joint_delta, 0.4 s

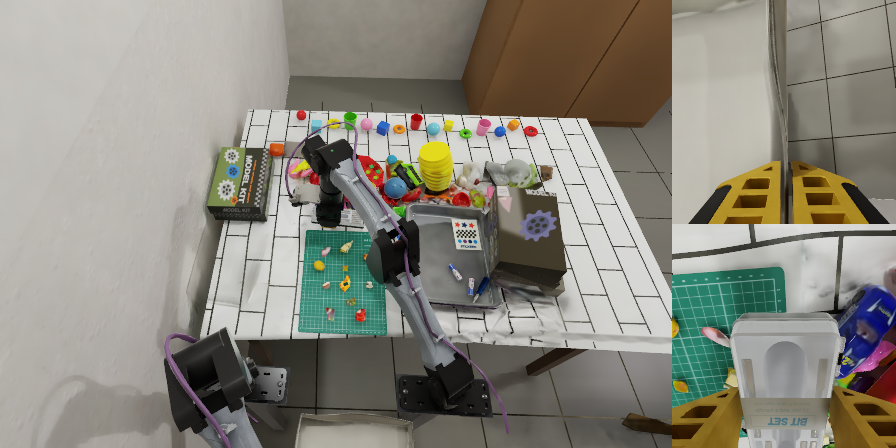R joints 34 152 159 -93 0 -54, 417 57 96, 6 5 -100, 100 -2 6, 46. L joints -147 97 57 -43 -31 -49, -210 -7 51, 19 -49 -85, -97 5 -25, 2. Camera -177 14 946, 55 2 -83, 6 -100 1

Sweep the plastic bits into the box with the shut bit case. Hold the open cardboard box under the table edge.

R527568559483500415454 L496616440666468483499
